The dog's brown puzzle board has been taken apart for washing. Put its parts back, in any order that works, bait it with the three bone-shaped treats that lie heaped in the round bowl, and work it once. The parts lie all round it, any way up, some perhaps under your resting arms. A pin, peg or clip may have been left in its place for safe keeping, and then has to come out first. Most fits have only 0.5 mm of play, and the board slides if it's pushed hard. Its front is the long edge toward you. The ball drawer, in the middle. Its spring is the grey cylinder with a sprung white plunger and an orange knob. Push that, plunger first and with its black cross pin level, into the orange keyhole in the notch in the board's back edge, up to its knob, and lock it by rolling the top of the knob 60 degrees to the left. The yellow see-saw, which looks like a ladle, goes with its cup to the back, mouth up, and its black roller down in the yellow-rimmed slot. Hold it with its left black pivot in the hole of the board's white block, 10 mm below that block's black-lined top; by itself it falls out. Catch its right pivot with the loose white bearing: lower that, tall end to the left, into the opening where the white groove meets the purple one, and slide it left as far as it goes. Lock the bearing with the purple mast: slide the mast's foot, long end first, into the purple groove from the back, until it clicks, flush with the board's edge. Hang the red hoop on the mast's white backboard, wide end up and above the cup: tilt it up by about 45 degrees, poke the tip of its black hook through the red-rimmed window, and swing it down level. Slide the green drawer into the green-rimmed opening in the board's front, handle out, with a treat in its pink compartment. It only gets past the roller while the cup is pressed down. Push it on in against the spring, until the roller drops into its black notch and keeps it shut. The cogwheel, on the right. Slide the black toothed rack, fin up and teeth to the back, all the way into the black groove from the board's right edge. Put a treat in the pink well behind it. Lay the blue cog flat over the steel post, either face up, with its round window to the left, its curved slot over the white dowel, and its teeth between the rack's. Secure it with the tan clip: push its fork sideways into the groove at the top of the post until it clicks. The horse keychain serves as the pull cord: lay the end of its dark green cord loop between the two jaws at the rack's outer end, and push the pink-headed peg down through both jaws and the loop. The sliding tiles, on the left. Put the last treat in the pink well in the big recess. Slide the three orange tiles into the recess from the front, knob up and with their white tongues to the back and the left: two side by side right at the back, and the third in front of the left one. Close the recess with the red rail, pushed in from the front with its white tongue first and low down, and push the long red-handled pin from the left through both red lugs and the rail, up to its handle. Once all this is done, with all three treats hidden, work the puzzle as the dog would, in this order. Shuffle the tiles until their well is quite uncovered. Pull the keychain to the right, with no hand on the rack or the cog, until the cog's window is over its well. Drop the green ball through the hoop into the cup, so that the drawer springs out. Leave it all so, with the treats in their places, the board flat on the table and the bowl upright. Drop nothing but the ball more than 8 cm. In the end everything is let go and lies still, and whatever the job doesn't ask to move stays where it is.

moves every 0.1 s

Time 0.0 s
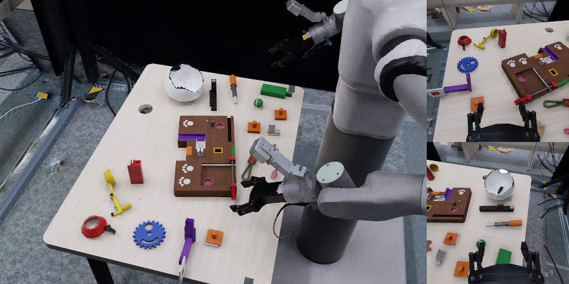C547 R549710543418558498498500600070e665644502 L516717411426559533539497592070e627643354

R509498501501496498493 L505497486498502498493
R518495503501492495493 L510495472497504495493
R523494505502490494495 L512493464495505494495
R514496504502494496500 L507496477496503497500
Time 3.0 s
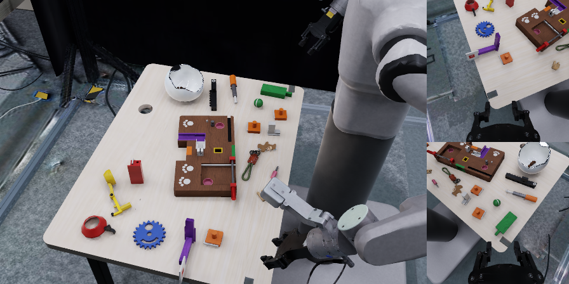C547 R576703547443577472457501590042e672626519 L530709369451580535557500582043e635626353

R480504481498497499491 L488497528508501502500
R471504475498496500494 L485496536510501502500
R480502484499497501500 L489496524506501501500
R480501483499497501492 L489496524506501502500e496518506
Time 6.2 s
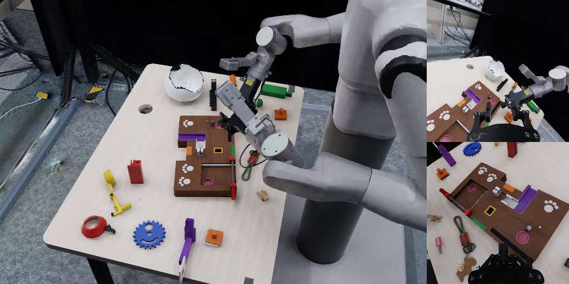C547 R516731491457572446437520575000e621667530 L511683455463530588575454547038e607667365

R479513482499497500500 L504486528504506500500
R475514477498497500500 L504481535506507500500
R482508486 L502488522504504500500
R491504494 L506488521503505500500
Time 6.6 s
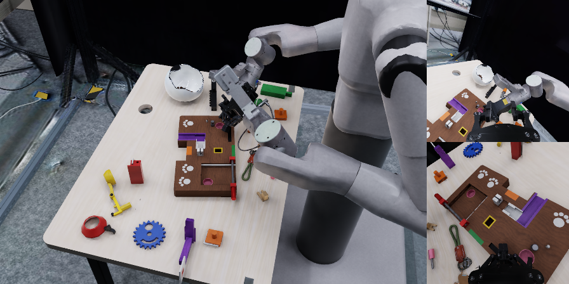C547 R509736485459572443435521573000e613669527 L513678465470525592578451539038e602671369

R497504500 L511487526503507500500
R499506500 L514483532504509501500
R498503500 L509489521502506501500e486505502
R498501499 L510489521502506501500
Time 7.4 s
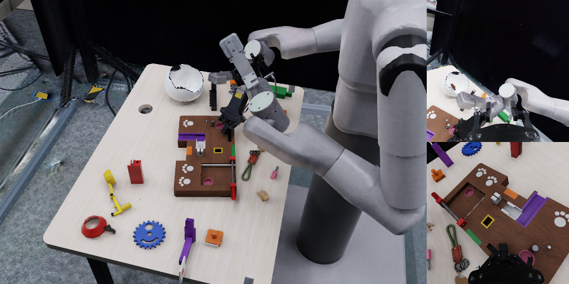C547 R509738485459572443435521573000e612670526 L523668485488519597584450520038e590675374

L521493522499510501495
L523491525500511502500
R498500499 L516494518500507501500
R498501499 L514497513499506501500
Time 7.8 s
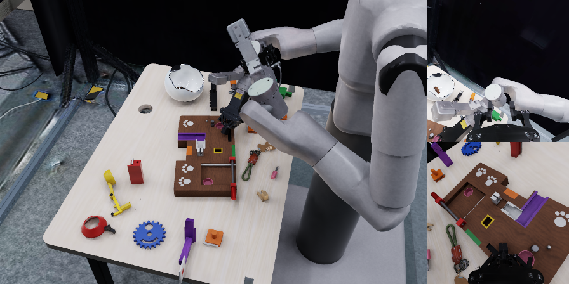C547 R509738485459572443435521573000e612670526 L530666492500520598587451510034e585677377

L514498511498506501500e485501499
R500501500 L514498511499506501500e485501498
L512500508499505501500
L509500507499504501500
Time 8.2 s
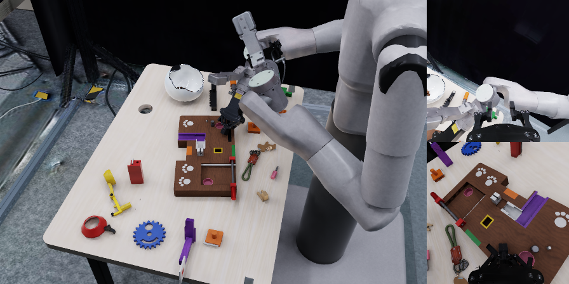C547 R509738484459572443435521573000e612670526 L535665496506521598588453504034e580677377

L507500505499503500500
L506500504499503500500
R500501500 L506500504
L505499504500502501500
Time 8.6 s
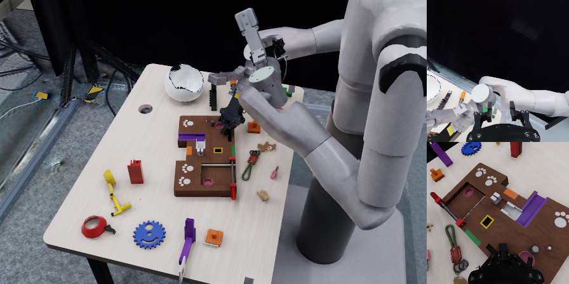C547 R509738484459571443435521573000e612670526 L537665498510522597588453502034e578677378

L505500503e491499497
L504500503499502500500e490499496
L504501502
hold
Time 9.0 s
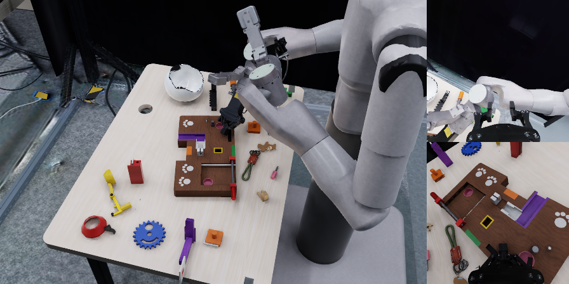C547 R509738484459571443435521573000e612670526 L539665499511523597588453501034e576677377

hold
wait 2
R500502500 L514505505497506502500
R500503500 L528511509494512503500
R501504501 L524511508494510503500
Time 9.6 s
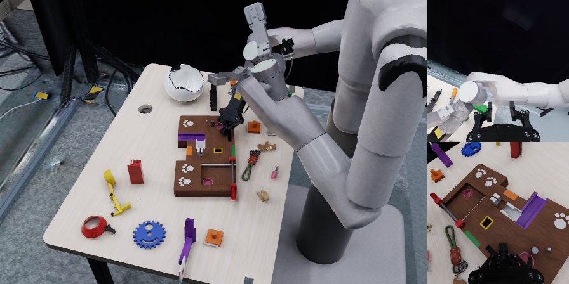C547 R508738484459571443435521573000e612670526 L545667501520528594589455494034e571677378

R502504501 L522515504493510504500
R502503501 L526520502490512505500e471495498
R502503501 L519516501492509504500
R502504501 L513520495492508505500
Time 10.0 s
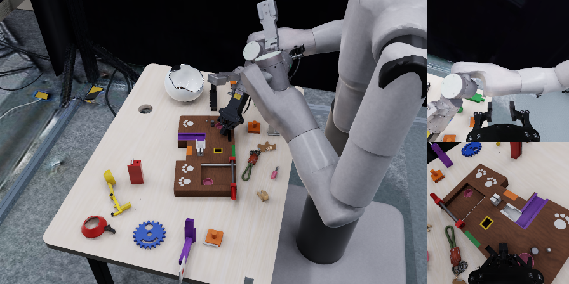C547 R508738484459571443435521573000e611670526 L554673502530539587590459487034e563676378

R502504501 L513529490489508505500
R503503501 L510524491491507504500
R503503501 L508524489491506505500e478492493
R503504501 L506530485488507506500
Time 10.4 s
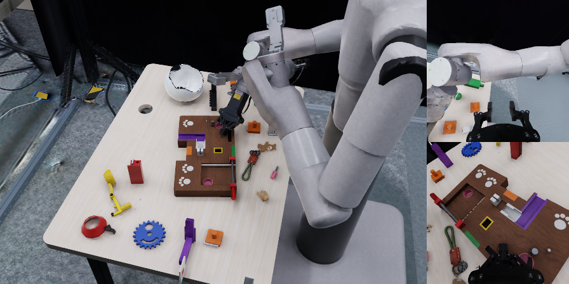C547 R508738484459571443435521573000e611670526 L558682498535550579591462484034e557674376

R503504501 L505527486490506505500
R503503501 L498525484491504505500
R503503501 L495528479489504505500
R503504501 L492529477488504506500
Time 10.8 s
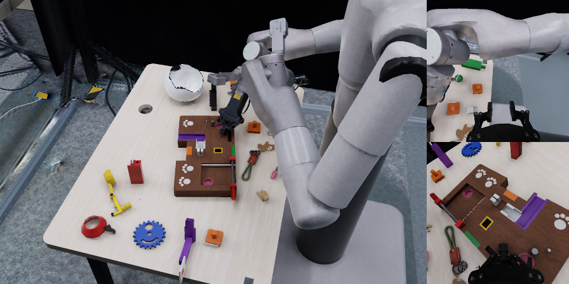C547 R508738484459571443435521573000e611670526 L558694490536566566593467482034e549670373

R503504501 L491528477489503506500
R503503501 L490528475489503506500e479485489
R503503501 L490529474488503506500e478484490
R503504501 L485526473488502507500
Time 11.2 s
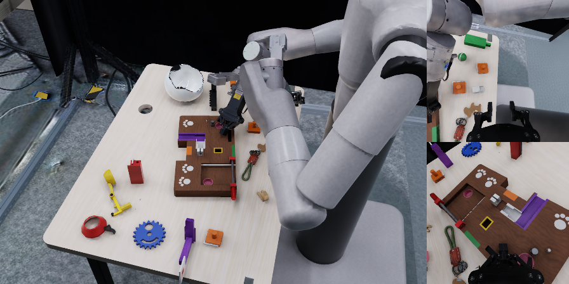C547 R508738484459571443435521573000e611670526 L555705481533578554594472483034e541664369

R503504501 L483522473489501506500
R503503501 L480521472490501506500
R503503501 L485514481494501504500
R503504501 L486513481494500504500
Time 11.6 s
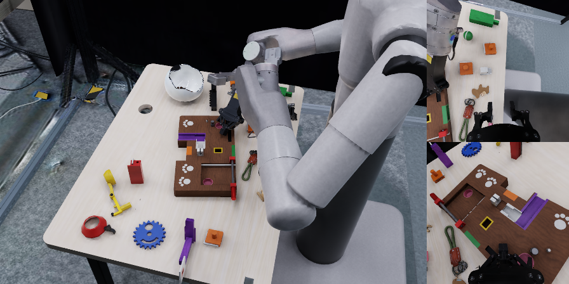C547 R508738484459571443435521573000e611670526 L549712472528585544596476485034e535658366

R503504501 L483515476492500505500
R503503501 L479518471490500506500e479476492
R503503501 L484512481493500504500
R503504501 L483511481493500504500
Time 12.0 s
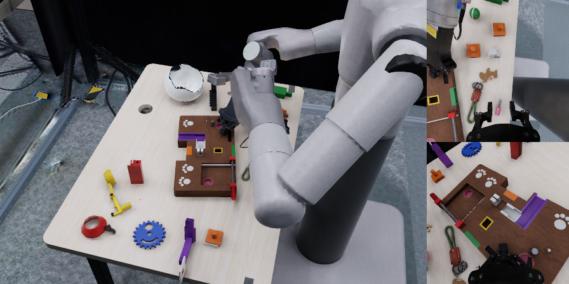C547 R508738484459571443435521573000e611670526 L543717464523591535597480487034e530652363

R503504501 L482513476492499505500
R503503501 L477515470490499506500
R503503501 L485510480494500504500
R503504501 L482506480494499504500
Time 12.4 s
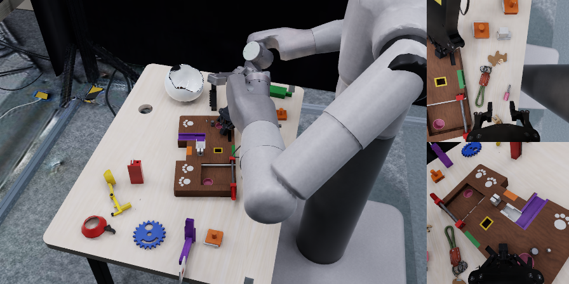C547 R508738484459571443435521573000e611670526 L536722455517595525598485490034e525645362

R503504501 L479506474493498504500
R503503501 L473506469491498506500
R503503501 L483504480494498504500e490481497
R503504501 L482503480495499504500
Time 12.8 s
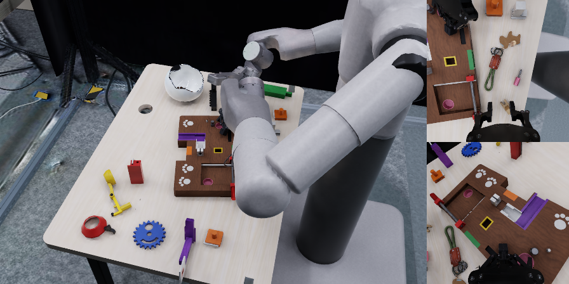C547 R508738484459571443435521573000e611670526 L529724445511598517599490493034e521638360

R503504501 L479505475493498504500
R503503501 L476505471492497505500
R503503501 L483503480495499504500
R503504501 L486503483496499503500
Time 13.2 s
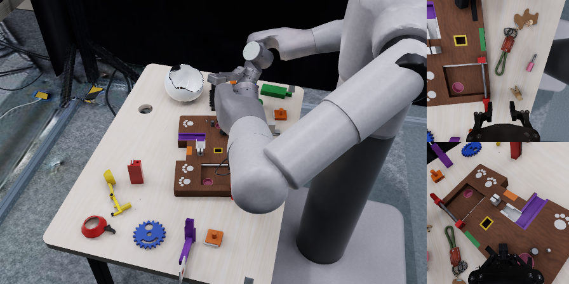C547 R508738484459571443435521573000e611670526 L522726437506599509600495496034e520633358

R503504501 L487503484496499503500
R503503501 L487503484495498503500e493485502
R503503501 L489502488496499502500e492484503
R503504501 L489501491497500502500
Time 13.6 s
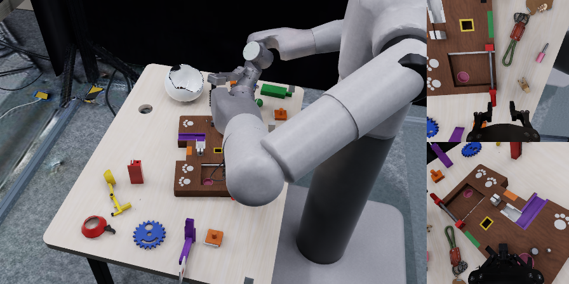C547 R508738484459571443435521573000e611670526 L518727431503600503600497497034e518628359

R503504501 L492501493
R503503501 L494501493499499501500
R503503501 L495501494499499501500e494487504
R503504501 L496501495498499501500e492484506
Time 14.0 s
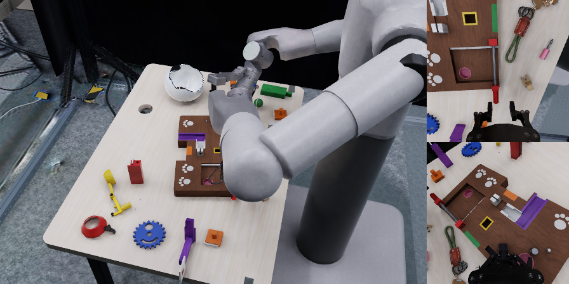C547 R508738484459571443435521573000e611670526 L517727429502600502600498499034e517626359

R503504501 L493500495
R503503501 L494500496499500502500
R503503501 L496501496
R503504501 L498501497e495489505
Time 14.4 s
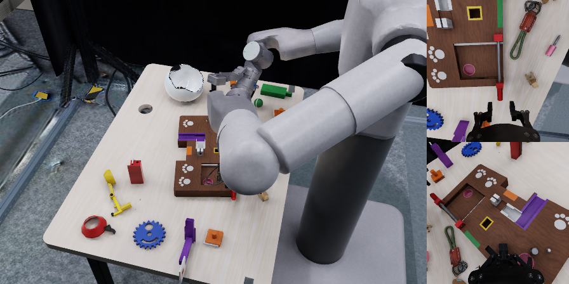C547 R508738484459571443435521573000e611670526 L515727428500600500600500499034e515623360

R503504501 Le495490505
R503503501 L497499499
R503503502
R503504502
R503504501
R503503501
R503503501
R503504502
R503504502
R503503501
R503503501
R503504502
R503504502 L499509500
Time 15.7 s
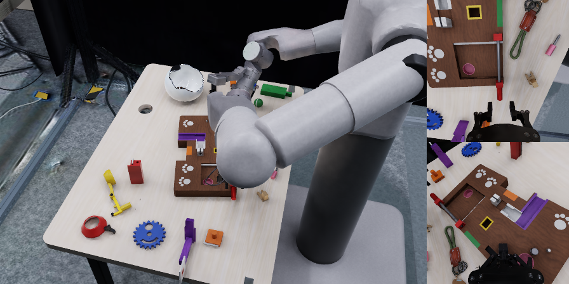C547 R508738484459571443435521573000e611670526 L514728428500600500600500499034e514621361

R503503501 L499516500
R503503501 L501519499
R503504502 L502516500e494498512
R503504502 L502509500e493493512
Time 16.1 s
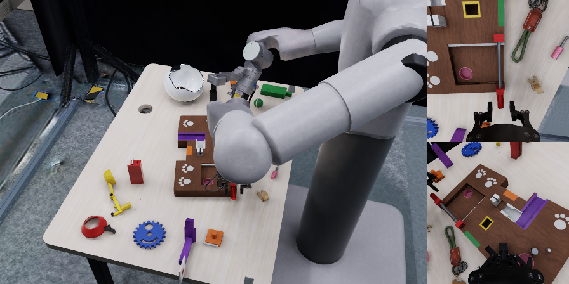C547 R508738484459571443435521573000e611670526 L515734428500600500600500499034e513622364

R503503501 L499506499
R503503501 L499506500
R503504502 L501508500
R503504502 L501508500e496497509
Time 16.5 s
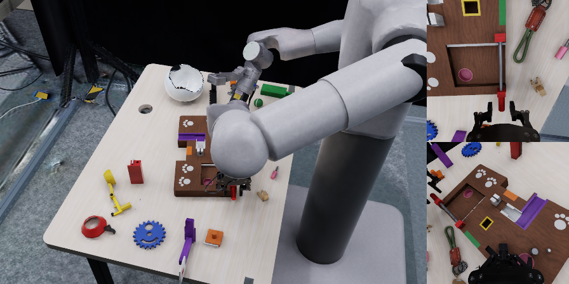C547 R508738484459571443435521573000e611670526 L514736428500600500600500499034e512622366

R503503501 L501507500e495494510
R503503501 L499505499
R503504502 L499506499
R503504502 L500504500
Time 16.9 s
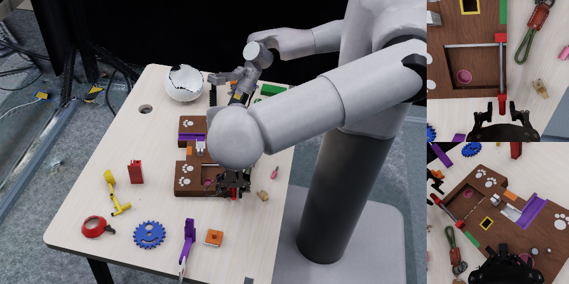C547 R508738484459571443435521573000e611670526 L514738428500600500600500499034e511621368

R503503501 L501502500500499499467
R503503501 L501501500500499499467
R503504502 L502501500500499500479
R503504502 L500500501500500500489
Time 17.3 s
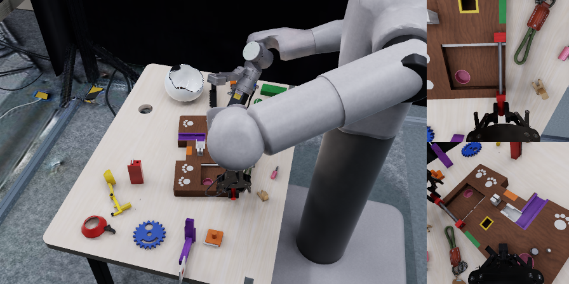C547 R508738484459571443435521573000e611670526 L514739427500600500600500499012e511621369

R503503501 L500500501500500500489e498497504
R503503501 L500500500500500500489
R503504502
R503504502
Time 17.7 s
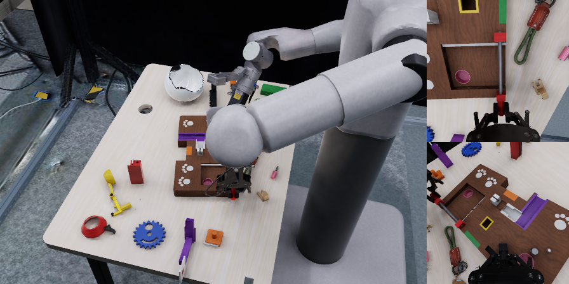C547 R508738484459571443435521573000e611670526 L514739427500600500600500499012e511620369

R503503501
R503503501
R503504502
R503504502
R503503501
R503503501
R503504502
R503504502
R503503501
R503503501
R503504502
R503504502 L500500499
R503503501 L500500497
R503503501 L500500495
R503504502 L500500493
R503504502 L499500493
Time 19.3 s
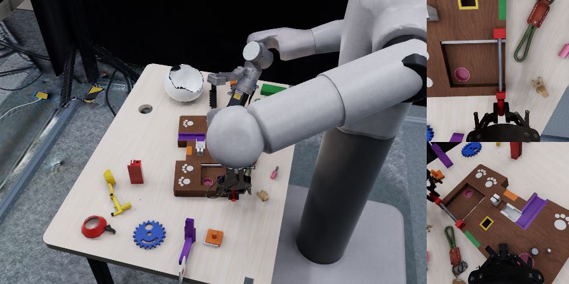C547 R508738484459571443435521573000e611670526 L514739426500600500600500499012e511620368

R503503501 L499500493
R503503501 L500500487
R503504502 L500500481
R503504502 L500500478
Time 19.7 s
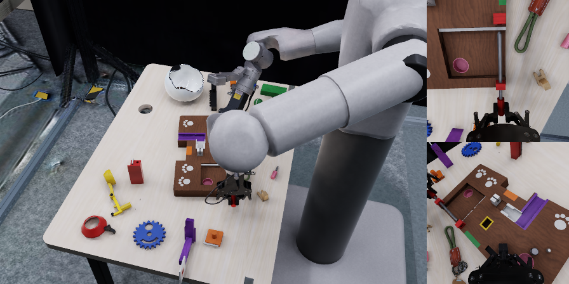C547 R508738484459571443435521573000e611670526 L514739421500600500600500499013e512618364

R503503502 L500500479
R503503502 L500500479
R503504502 L500500479e510500480
R503504501 L500500479e512502478
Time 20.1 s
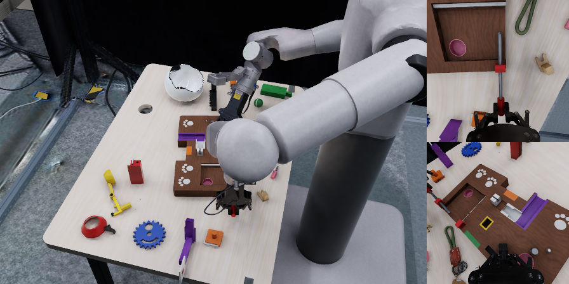C547 R508738484459571443435521573000e611670526 L514739413500600500600500499013e515616358

R503503501 L501500479
R503503502 L501500479
R503504502 L501500479
R503504502 L501500487e510503486
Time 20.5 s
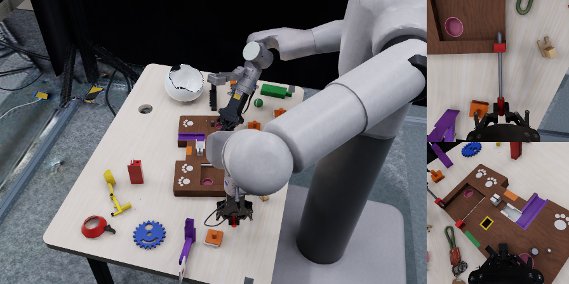C547 R508738484459571443435521573000e611670526 L514739406500600500600500499012e518615352

R503503502 L501500489e511505486
R503503502 L501500489
R503504502 L501500487
R503504502 L501500492
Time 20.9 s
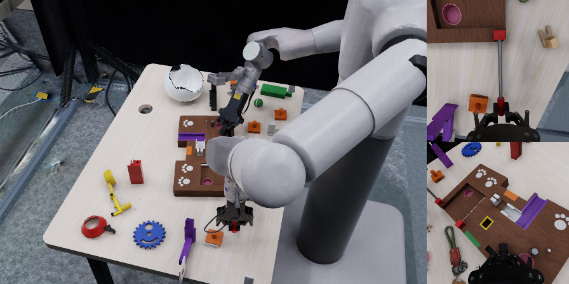C547 R508738484459571443435521573000e611670526 L514739402500600500600500499012e522616348

R503503502 L501500493
R503503502 L500500493e508504491
R503504502 L501500492e509505490
R503504502 L502500493
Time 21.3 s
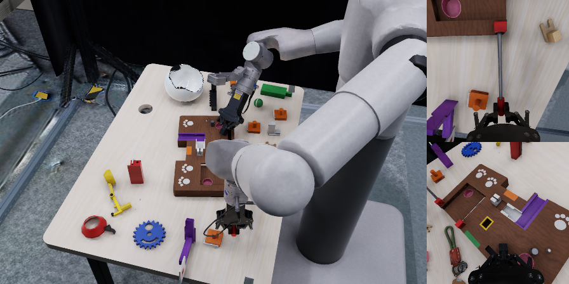C547 R508738484459571443435521573000e611670526 L513739399500600500600500499013e524617345

R503503502 L502500493
R503503502 L501500493
R503504502 L501500496
R503504502 L501500498
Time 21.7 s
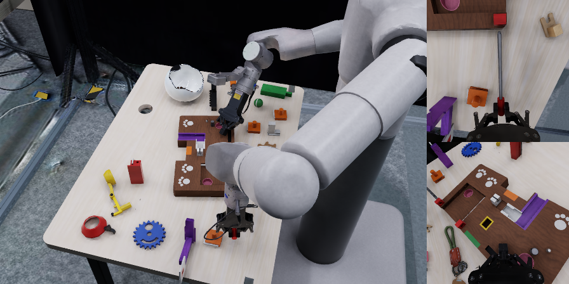C547 R508738484459571443435521573000e611670526 L514739397500600500600500500013e525616344

R503503502
R503503502
R503504502
R503504502
R503503502
R503503502
R503504502
R503504502
R503503502
R503503502
R503504502
R503504502 L502489500
R503503502 L504477500499498500490
R503503502 L516485502498492500490
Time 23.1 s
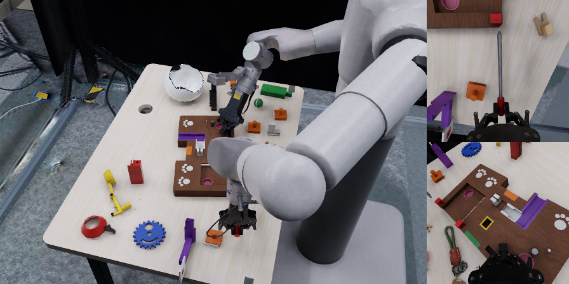C547 R508738484459571443435521573000e611670526 L515734397500600498600500503013e527615342

R503504502 L525499505498488500490
R503504502 L530506503498490498490
R503503502 L524508502498492499490
R503503502 L518509502498493499490
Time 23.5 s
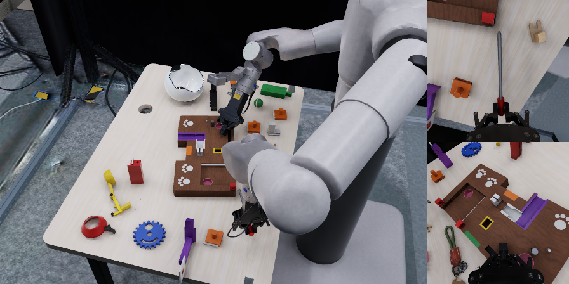C547 R508738484459571443435521573000e611670526 L525735397501600495599500517013e529620341

R503504502 L516509502499495499490
R503504502 L512507501499496500490
R503503502 L510505501499497499490
R503503502 L508504502499498499490e494501506
